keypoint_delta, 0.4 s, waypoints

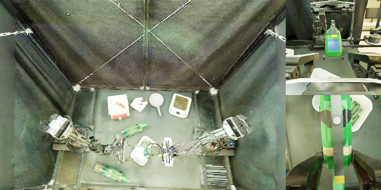R 117 1033 104, -31 95 2, 3 -1 100, 44. L -34 1046 110, 99 10 -5, -5 1 -100, 62. Camera 1244, 0 90 43, 100 0 0

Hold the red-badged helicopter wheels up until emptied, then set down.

R497497501497499544495500457 L500500500500500496500500505
